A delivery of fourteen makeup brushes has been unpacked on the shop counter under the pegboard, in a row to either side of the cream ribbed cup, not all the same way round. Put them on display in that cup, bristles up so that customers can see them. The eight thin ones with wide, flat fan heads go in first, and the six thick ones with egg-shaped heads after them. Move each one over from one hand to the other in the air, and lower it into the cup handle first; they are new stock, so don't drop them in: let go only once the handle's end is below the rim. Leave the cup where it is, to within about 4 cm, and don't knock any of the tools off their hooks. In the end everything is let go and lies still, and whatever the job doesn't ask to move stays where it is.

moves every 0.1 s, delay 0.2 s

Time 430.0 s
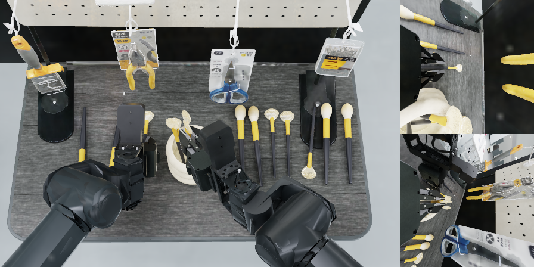C567 R497746355453544576586505551007e580704251 L472776362502576565600500497018e428704260

L500508501
L501508500
L501505500499501500500
R500500500499500500530 L500502500499501500482e497496504
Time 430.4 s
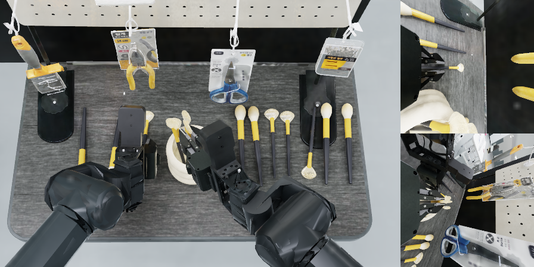C567 R497746355453544576586505551007e580704251 L472779362502576565600500496018e429704261

R500500500499500500530 L500500501500500500482
R500500500500500500523 L498500501501500500490
R501500500500500500507 L499500501500500500494
L498500500500500500494
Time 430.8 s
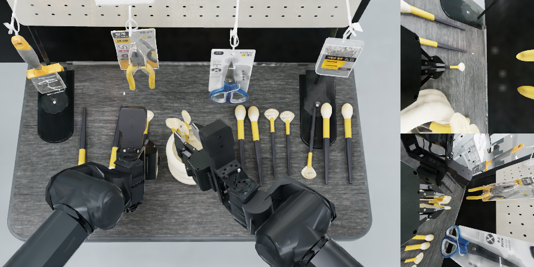C567 R497746355453545576586505551034e580704251 L472779362503576564600500495007e429703261

L499500500500500500494
hold
R503494497 L500487492
R505489493 L500474485502500499494
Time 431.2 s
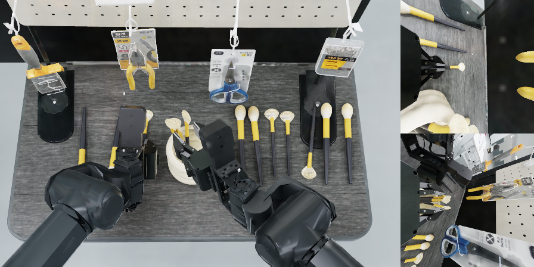C567 R497746355453545576586505551036e580704251 L472779362503577564600500495007e427703260

R504491495 L500479489
R504491494 L499484483504502497494
R505488492499500501500 L498479477506502496494
R506484492 L496476472508502495494
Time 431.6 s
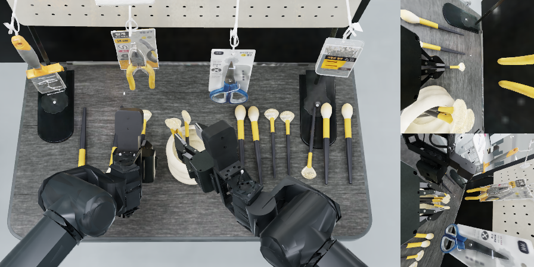C567 R498742353452545576586505551036e583703250 L472770357505574567600498494007e421704255

R505490495 L499485481505502497494
R502490494498499500500 L500485480506502496494
R502487492497498501500 L501476479509502494494
R503480494498498502500 L500475473510503494494
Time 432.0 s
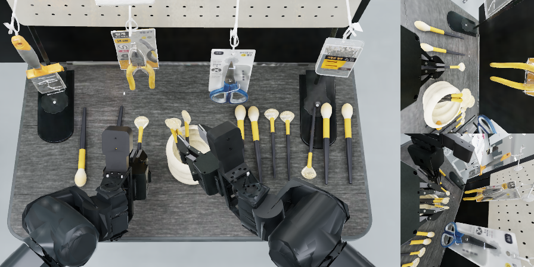C567 R499738349451546574585507552036e586702249 L471762349511566574599493492007e411705246

R503488498 L500486482506502497494
R500484496497499502500 L505483484509503495494
R498478491494497503500 L510470484515504492494
R499469491494496504500 L513470482516504491494
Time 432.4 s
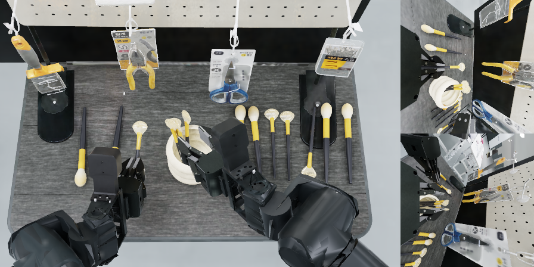C567 R499733346448549570584512554036e589700250 L472752342518554582598487487007e404704236

R500470492493496504500 L517473485516505490494
R499472493494496503500 L519474488516505490494
R499473494495497503500 L518474489515505491494
R499474493495497504500 L519474490515505491494
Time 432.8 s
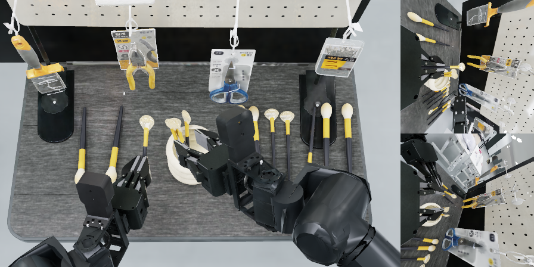C567 R498722342441553561579523557036e591698252 L478739338530529591594478476007e402705229

R499475493494497504500 L518473491516504490494e515511486
R499476494494497503500 L519474491516504490494e519512488
R498475494495497503500 L517474492516504490494
R498476494495497503500 L515476493515504492494
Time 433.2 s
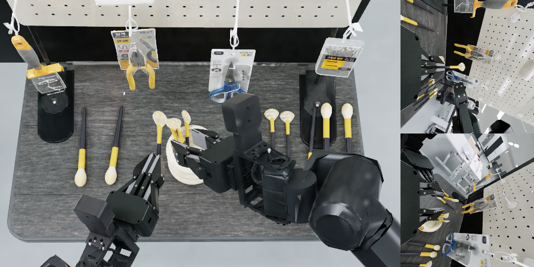C567 R497713338435555553574533558036e592695255 L486726334538502592589472463007e406708224

R498479495495497503500 L515479493513503492494
R500487499498499502500 L510489496507502495494
R501495502 L504498499
hold
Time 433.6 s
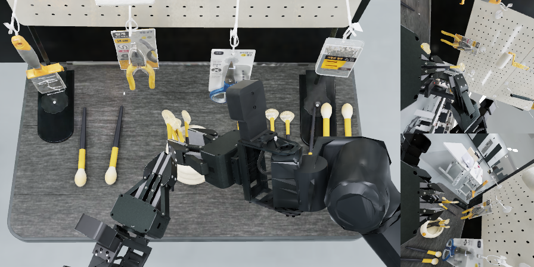C567 R496705335431555546571539559036e592693258 L491717332541481589584470455007e412711223

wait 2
R495505505
R491508509
R488509507
R490506506
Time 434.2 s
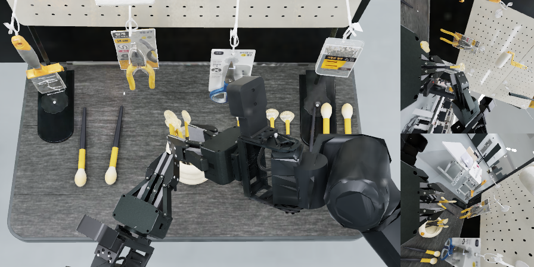C567 R495707337431555547571539559036e591693259 L491717332542481589584470454007e413711223

R492506505
R493505504
R494504504
R494504504
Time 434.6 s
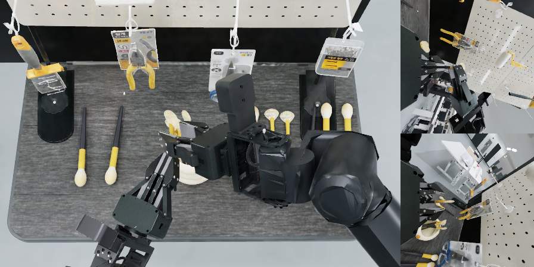C567 R492709339431555547571539559036e588693260 L491717332542481589584470454007e413711223

R494504504
R495503502500499500464
R497502501500499500464
R499501501500500500476
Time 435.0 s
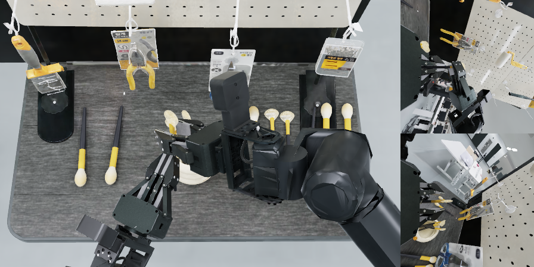C567 R490710341431555547571539559024e586693261 L491717332542481589584470454007e413711223

R499501500500500500494
R499500500500500500494
R499500500500500500494
L500500498500500500520
L499500496500500500520
R501501503503502499494 L490502487500500500516
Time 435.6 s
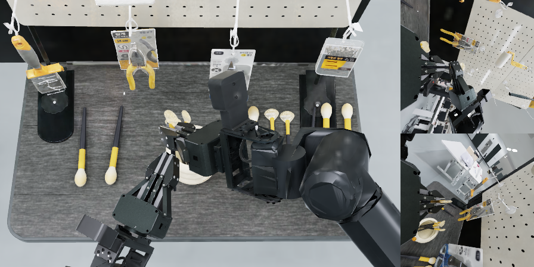C567 R490710341431555547571539559007e586693261 L491717332542481589584470454009e412711222

R503501506506505498494 L481505479499500501505
R505502506510507498494 L483501481494503504500
R506504508512509498494 L488494486489507506500
R507506507513510497494 L496483495488509507500
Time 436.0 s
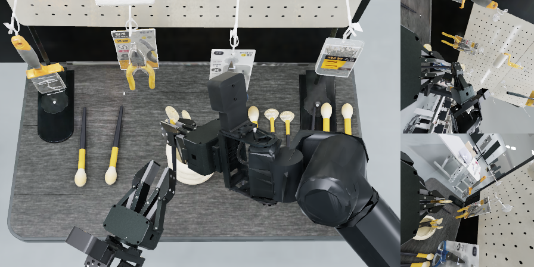C567 R491710344435551556575532557007e586695259 L486719326544486589583470454025e405707220

R506505506513510497494 L503482501487509507500
R506505506512509497494 L507477504488510507500
R506505507512509497494 L506476505488510507500
R506508508513510498494 L505476506489509507500
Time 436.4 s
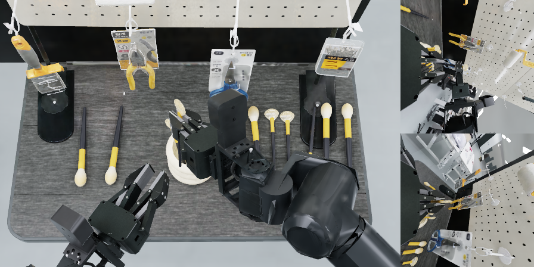C567 R495711350449539577586516549007e586700253 L486713325557512581579467449025e391696226

R505511507512510498494 L505476507489509508500
R503527504505507499494 L504478507490509507500
R502537504499503500494 L503478507493507506500
R502539504497502500494 L503483506494506505500
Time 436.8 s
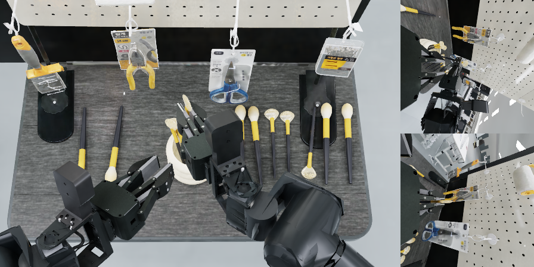C567 R497714353459528587591508540007e584703249 L489708326564530570576465445025e385688235

R502537503496501501494 L504483506493506505500
R500537501494500502494 L502484507492506505500
R502535502494500502494 L502483507494505504500
R501522501496500501494 L501488507497503503500
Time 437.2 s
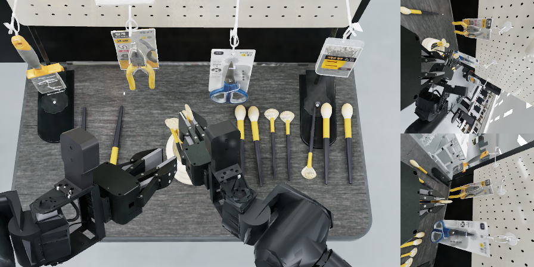C567 R498729355460533586592511538007e581706247 L490703326568543559573463443025e385684244

R501518500497500501494 L502491505497502502500
R500517500497500501494 L502493503496503502500
R500518500497500501494 L502493503497503502500
R499514500497500501494 L501494503498502502500
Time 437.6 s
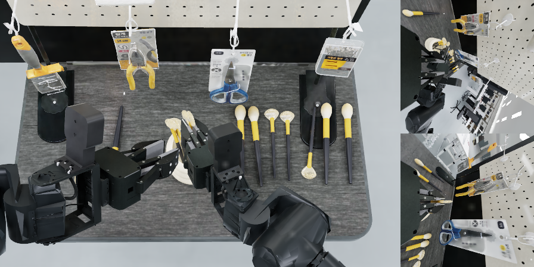C567 R498737355460536584592515538007e579707246 L491700327569549553572462442025e386681250

R500512500 L501496501498502502500
R500510500 L501497501498501501500
R500509500499500500494 L501497502498501501500
R500509499498500500494 L501498501498502501500
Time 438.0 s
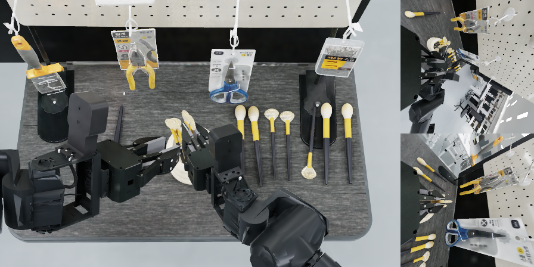C567 R498741356460537584591516537007e577707246 L491698328569552550571462441025e388680254

R500508500 L501497502498501501500
R500507500 L501498501
R500504499
R500502499
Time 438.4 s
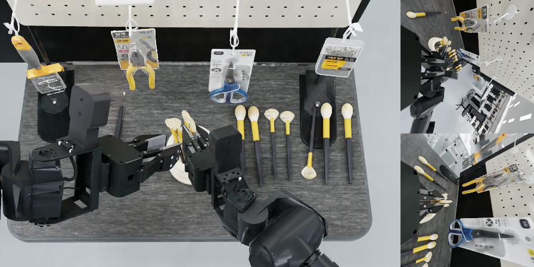C567 R498744356460539583592517537007e576708246 L492697329569555547571461441025e388679256

hold
hold
R499501499499500501530
R499501499499500501530
R500500500500500500523
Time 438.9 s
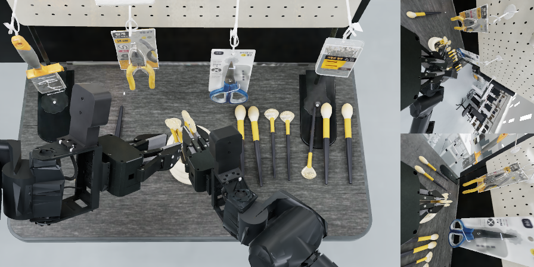C567 R498745356459539583591517537020e576708246 L492697329569555547571462441025e389679256

R501500500500500500507
hold
hold
hold
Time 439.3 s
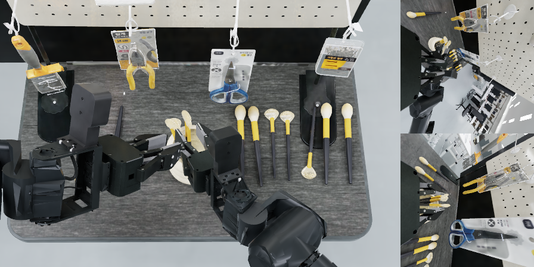C567 R498745356459539583591517537035e577708246 L492697329569555547571462441025e389679256

R506489492
R511478483
R523479482498502498500
R530488484495504497500
R534491486495505496500
